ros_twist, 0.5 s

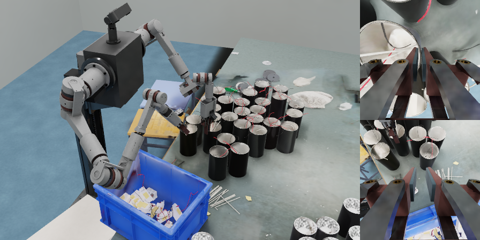R 414 -161 339, 32 50 -81, 84 -55 -1, 16. L 445 112 158, 0 -1 -100, -45 -89 1, 5. Camera 863 -1477 1347, -28 78 -56, 94 34 0

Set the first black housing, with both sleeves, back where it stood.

right_twist: {linear: {x: 0.000, y: 0.000, z: 0.000}, angular: {x: 0.00, y: 0.00, z: 0.00}}
right_gripper: {position: 0.018}
left_twist: {linear: {x: 0.000, y: -0.001, z: -0.010}, angular: {x: 0.01, y: 0.01, z: 0.01}}
left_gripper: {position: 0.026}
